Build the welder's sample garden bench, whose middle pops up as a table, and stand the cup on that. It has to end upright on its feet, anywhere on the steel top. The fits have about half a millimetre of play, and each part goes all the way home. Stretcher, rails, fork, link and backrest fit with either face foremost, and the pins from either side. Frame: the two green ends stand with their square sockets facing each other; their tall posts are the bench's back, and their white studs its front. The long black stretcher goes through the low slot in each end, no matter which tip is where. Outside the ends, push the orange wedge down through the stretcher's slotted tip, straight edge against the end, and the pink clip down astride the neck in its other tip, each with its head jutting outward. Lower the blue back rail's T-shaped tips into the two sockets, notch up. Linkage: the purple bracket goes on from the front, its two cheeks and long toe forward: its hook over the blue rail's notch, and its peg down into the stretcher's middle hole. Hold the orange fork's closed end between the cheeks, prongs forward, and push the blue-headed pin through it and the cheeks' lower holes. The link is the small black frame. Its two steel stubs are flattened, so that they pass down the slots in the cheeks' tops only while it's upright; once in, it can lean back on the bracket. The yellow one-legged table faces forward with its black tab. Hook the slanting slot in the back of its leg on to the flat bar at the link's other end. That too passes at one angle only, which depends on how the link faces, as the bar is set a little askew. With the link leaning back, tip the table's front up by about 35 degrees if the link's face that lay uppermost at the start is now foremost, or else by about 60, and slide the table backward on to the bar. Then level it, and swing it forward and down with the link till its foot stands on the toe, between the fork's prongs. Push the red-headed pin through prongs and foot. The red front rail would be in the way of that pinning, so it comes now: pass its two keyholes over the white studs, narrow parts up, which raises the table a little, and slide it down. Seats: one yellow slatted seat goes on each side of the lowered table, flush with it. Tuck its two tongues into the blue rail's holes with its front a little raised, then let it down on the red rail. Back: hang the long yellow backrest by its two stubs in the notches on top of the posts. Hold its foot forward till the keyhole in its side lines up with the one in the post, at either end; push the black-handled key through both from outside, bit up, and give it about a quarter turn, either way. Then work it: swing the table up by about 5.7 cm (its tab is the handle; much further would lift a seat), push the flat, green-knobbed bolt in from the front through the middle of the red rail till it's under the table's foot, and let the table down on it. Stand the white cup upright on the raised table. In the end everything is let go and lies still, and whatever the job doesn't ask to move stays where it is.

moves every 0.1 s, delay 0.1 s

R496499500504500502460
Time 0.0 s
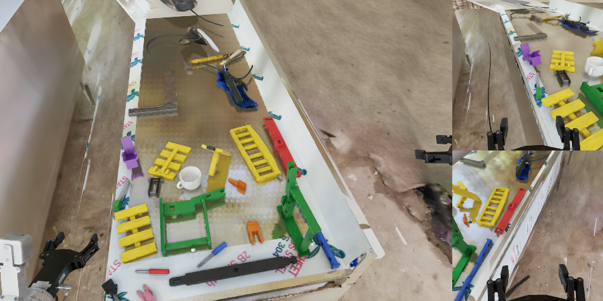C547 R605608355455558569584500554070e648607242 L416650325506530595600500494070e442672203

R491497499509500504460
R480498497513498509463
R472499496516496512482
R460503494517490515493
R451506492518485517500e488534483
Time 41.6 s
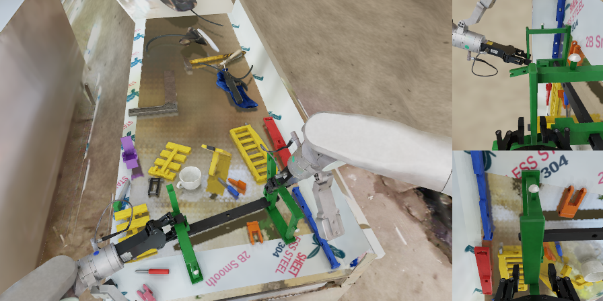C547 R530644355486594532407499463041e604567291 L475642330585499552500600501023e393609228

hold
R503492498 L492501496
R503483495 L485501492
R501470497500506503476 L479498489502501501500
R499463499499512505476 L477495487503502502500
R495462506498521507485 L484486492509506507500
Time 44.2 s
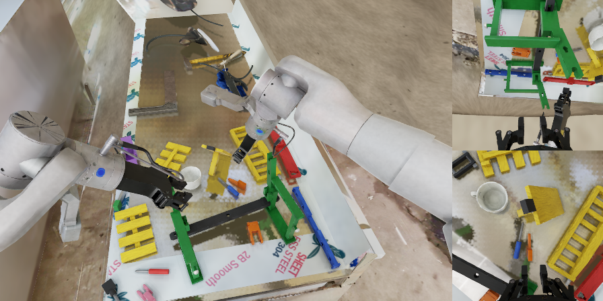C547 R507641376478594526562493578017e574578301 L480610327563573527458503591023e402584244

R497536505496517504500
R497538500496511503500
R499535499498506501500e496510502
R498527497e496503500
R502520499 Le501493497
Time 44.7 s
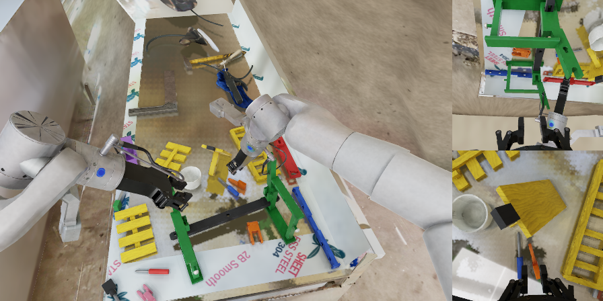C547 R506657378478594527578500563017e572585303 L480610327563573527458503591023e402584244

R500510499 Le501493497
R500506498
hold
hold
hold
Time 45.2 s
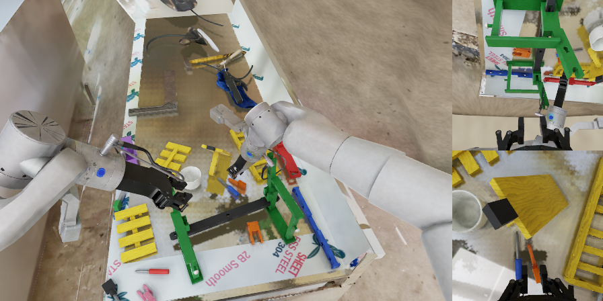C547 R506660378479594527578499563017e571586303 L480611327563573526458503591023e402582244

hold
hold
hold
hold
R499506502
R498511503
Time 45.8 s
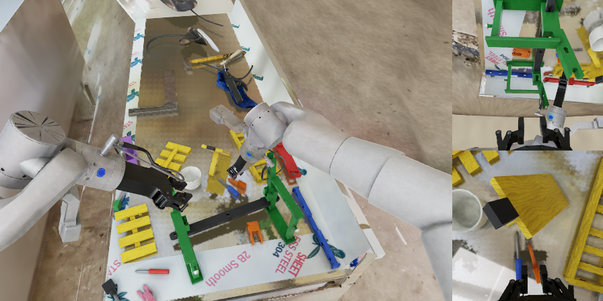C547 R506661378479594527578499563017e571586303 L480611327563573526458504591023e402582243

R497514503
R497514503
R497514504
R497514503
R497514503
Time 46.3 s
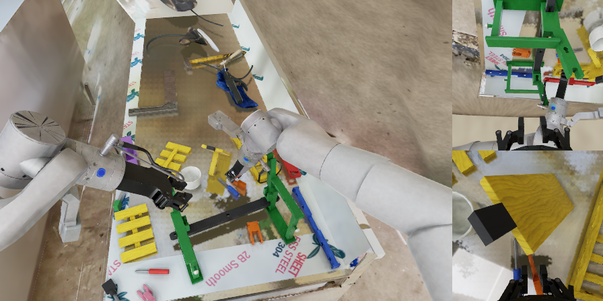C547 R504667380479594527578499563017e567590303 L480611327563573526458504591023e402582243

R497513503e488505499
R498508502499500500483e491501499
R500502501500499500483
R500499501500500500492
hold
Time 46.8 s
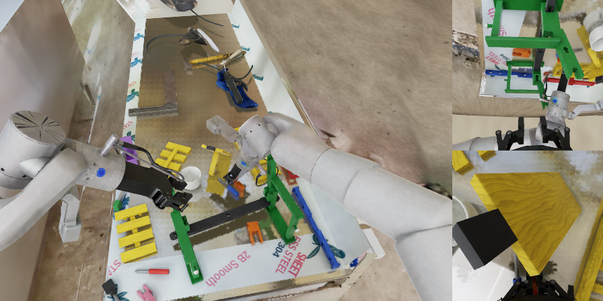C547 R503672381479594527577499564005e564592303 L480611327563573526458504591023e402582243

R501499501500500500495
R500499500500500500495
R501496500
R500493500
R500488500
